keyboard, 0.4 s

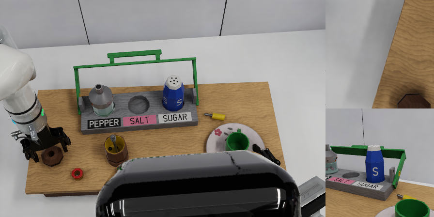R 185 831 350, -48 31 82, 86 0 50, 60. L -251 823 364, 0 100 -1, 93 0 37, 60. Camera 971, 0 87 50, 100 0 0

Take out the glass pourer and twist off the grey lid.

R> a30 r68 w6 k4 q3 l3 x27
